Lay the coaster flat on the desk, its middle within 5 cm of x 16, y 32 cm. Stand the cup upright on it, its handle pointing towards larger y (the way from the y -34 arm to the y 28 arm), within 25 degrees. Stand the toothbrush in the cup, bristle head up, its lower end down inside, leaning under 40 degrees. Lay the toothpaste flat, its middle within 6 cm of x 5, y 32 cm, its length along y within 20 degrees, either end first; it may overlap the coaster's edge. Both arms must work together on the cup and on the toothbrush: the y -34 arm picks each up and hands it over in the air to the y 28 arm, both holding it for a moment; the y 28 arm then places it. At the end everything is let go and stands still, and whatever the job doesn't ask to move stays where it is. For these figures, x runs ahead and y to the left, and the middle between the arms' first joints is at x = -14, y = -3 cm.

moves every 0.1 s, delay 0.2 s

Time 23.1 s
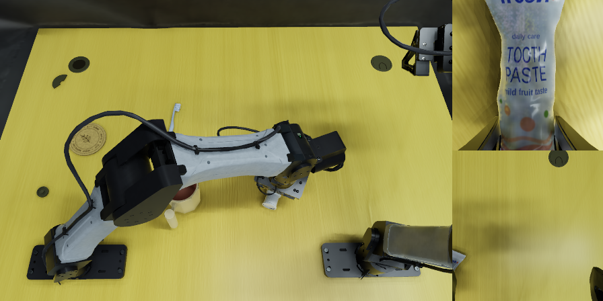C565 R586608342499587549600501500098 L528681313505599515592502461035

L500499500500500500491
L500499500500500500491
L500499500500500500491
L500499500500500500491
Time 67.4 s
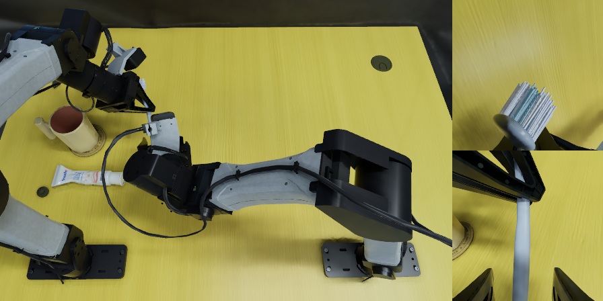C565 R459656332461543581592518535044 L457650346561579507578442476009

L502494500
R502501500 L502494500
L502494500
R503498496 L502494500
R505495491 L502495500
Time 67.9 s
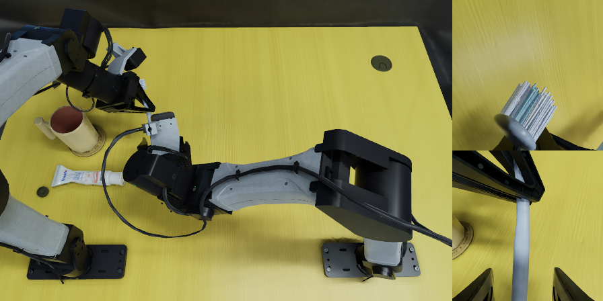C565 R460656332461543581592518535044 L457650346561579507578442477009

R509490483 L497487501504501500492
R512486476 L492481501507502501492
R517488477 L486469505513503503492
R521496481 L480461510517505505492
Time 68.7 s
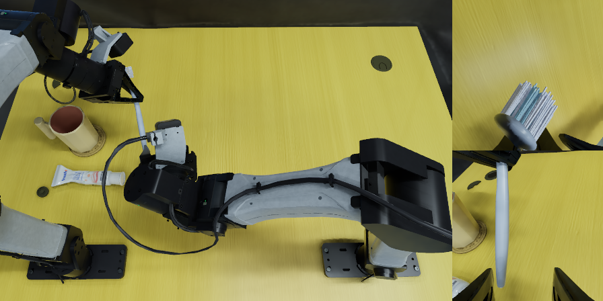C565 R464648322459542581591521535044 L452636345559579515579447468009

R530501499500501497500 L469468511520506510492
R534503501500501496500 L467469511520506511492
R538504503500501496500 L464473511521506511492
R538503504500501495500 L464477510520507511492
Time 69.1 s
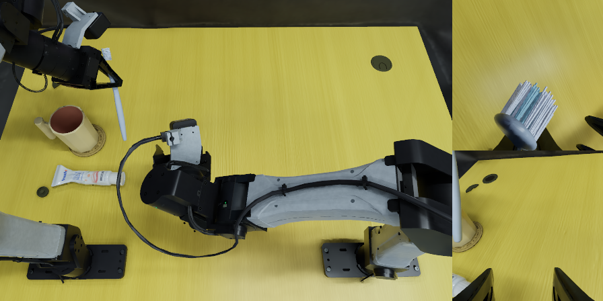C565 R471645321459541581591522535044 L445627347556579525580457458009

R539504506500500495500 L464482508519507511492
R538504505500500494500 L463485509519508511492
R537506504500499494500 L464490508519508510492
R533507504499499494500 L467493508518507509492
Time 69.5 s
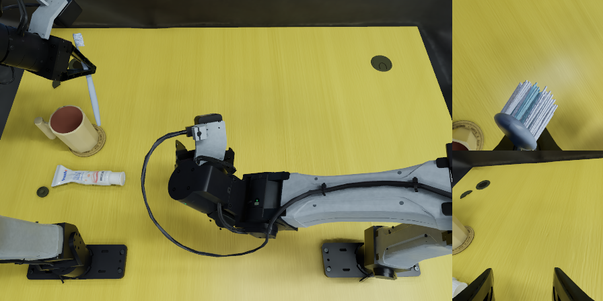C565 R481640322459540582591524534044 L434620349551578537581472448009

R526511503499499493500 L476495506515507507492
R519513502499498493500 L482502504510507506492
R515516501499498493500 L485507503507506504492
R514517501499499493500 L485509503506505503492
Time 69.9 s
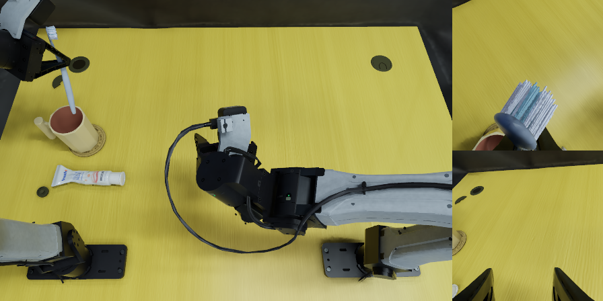C565 R490636323459539582591525533044 L423617351546575548580488441009

R513517501499499493500 L487509503505504503492
R512516501499499493500 L489508502505503502492
R511517502499499493500 L492507502504503502492
R509517501499499494500 L491507501503502502492
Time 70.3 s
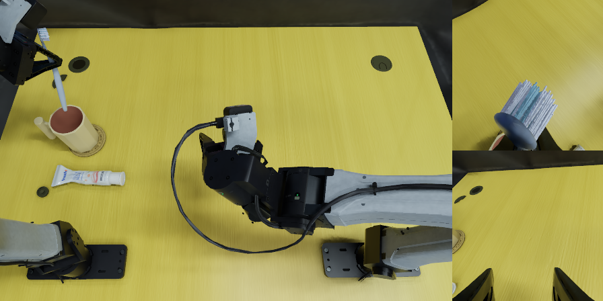C565 R492636323459540582591524534044 L419618352546573551578494438009

R508518501499499493500 L491506502503502502492
R508518501499499493500 L490507502503502502492
R508517501499499494500 L492507501503502501492
R507517501499499494500 L495507501
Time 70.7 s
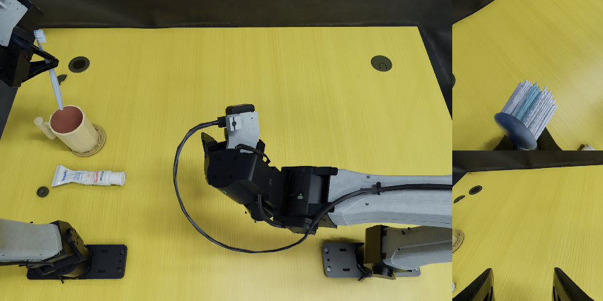C565 R492636323459540582591524534044 L418619352545573552578496438009

R505513501500499495500 L497505500
R502508500 L498504501
R501505500 L497504501
L497504500
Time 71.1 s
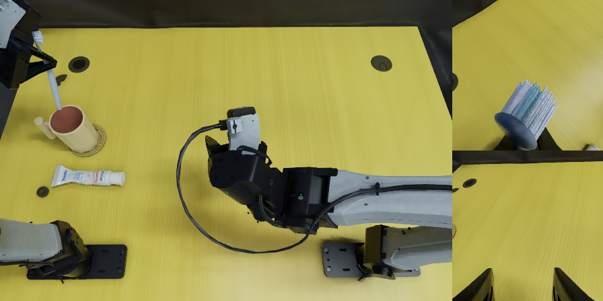C565 R494640323460542581592519535044 L417620353545572553577497437009

L498504500
L499502500
hold
hold
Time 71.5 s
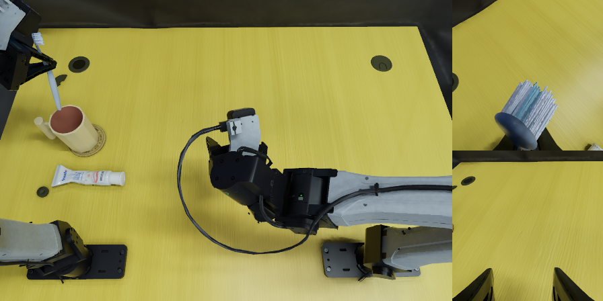C565 R494640323460542581592519535044 L416621353546572553577498436009

hold
hold
L499506500
L499511500
L499521498
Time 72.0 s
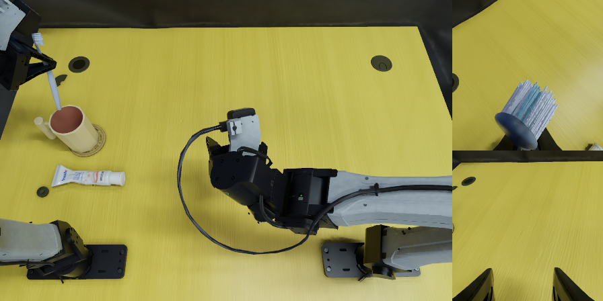C565 R494640323460542581592519535044 L416621353546572553577498436009

L499526497
L499530496
L499530496
L498530495
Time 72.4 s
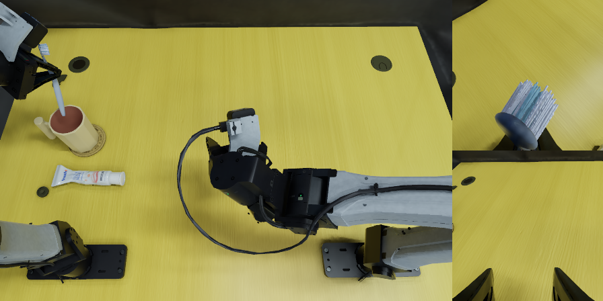C565 R494640323460542581592519535044 L415630353545571553577499436009

L498529495
L498529494
L498529494
L498528495
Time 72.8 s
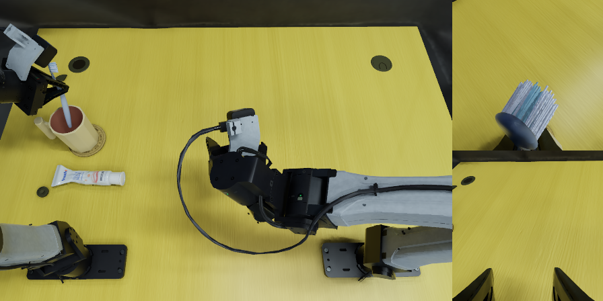C565 R494640323460542581592519535044 L414639351545572553577498437009

L499527496
L500521497
L500516497
L500508499
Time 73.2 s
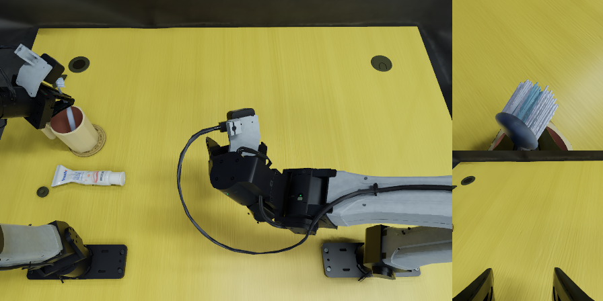C565 R494640323460542581592519535044 L414649350545571553577499436009

L500505500
L501503500
L501503500
L500503500499500499532
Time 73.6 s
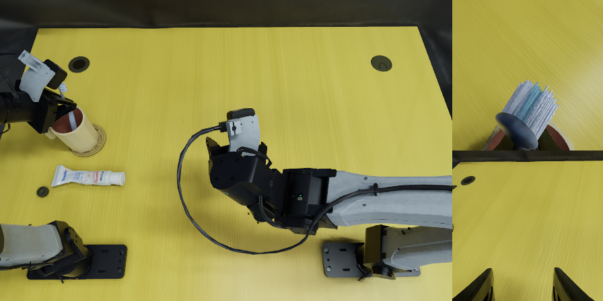C565 R494640323460542581592519535044 L414651349545571554577499436009

L500503500499500499532
L500503500499500500521
L500503500
L500503500
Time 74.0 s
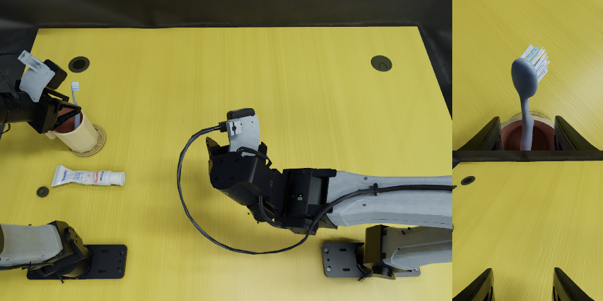C565 R494640323460542581592519535044 L414651349545571554577499436039

L500503500
L500503500
hold
L494489493
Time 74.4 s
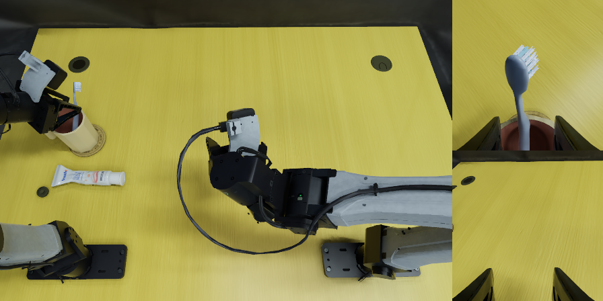C565 R494640323460542581592519535044 L414651349546571553577498436039

L487476485
L479455481
L473433484508502504500
L477429489511503505500
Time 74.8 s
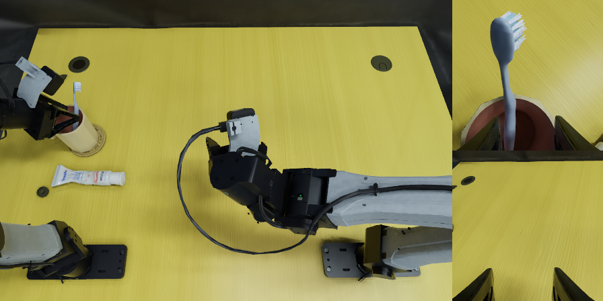C565 R494640323460542581592519535044 L412651343547574547578490438039

L482435493512504506500
L491456498511504505500
L495474502509503504500
L499485503506502503500
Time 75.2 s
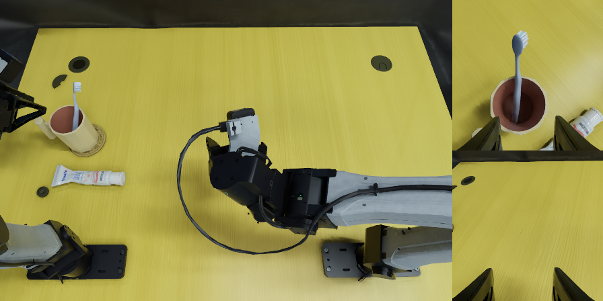C565 R494640323460542581592519535044 L405632338546573550578493438039

L500487502504501502500
L500487502504501502500
L500487502504501502500
L500489502503501501500
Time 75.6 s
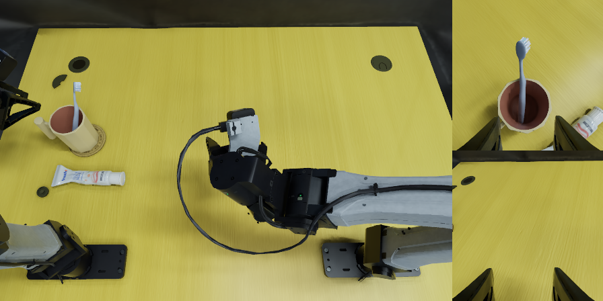C565 R494640323460542581592519535044 L404631338546572551577495437039

L500492501
L500495500
hold
hold
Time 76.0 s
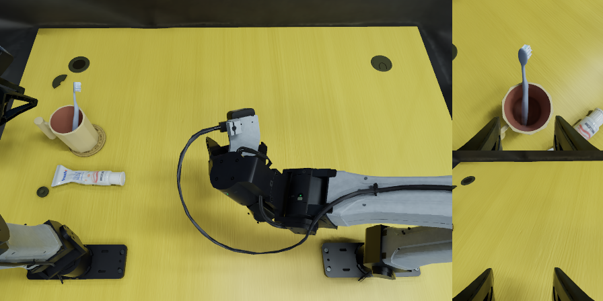C565 R494640323460542581592519535044 L404628339546572553577498436039

hold
hold
hold
hold
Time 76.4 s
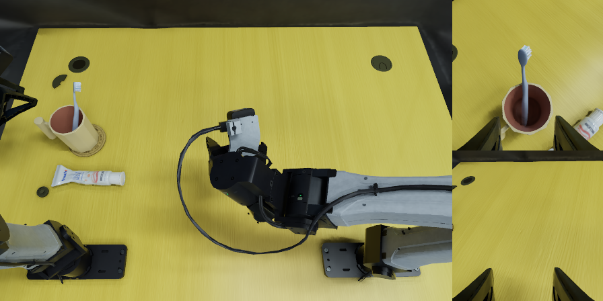C565 R494640323460542581592519535044 L404628339546571553577498436039

hold
hold
hold
hold
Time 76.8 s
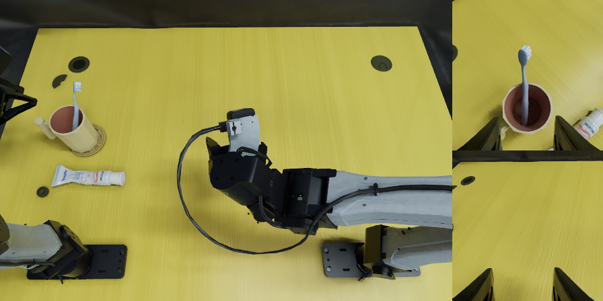C565 R494640323460542581592519535044 L404628339546571553577498436039

hold
hold
hold
hold
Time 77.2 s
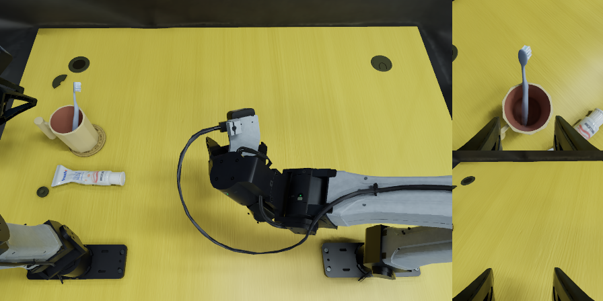C565 R494640323460542581592519535044 L404628339546571553577498436039

done
